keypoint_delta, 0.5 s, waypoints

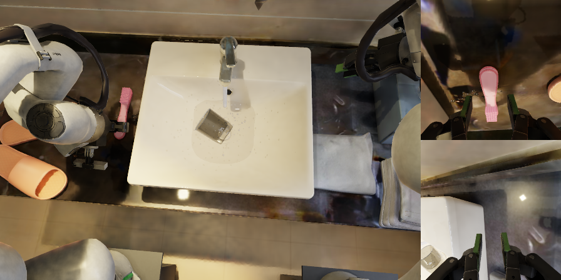R 343 791 489, -57 78 26, 79 60 -7, 32. L -318 855 358, 4 93 36, -100 0 10, 54. Camera 918, -4 94 34, 100 4 0

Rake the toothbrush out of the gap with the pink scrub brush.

R500500500497498501504503500 L501552491505492518496493520
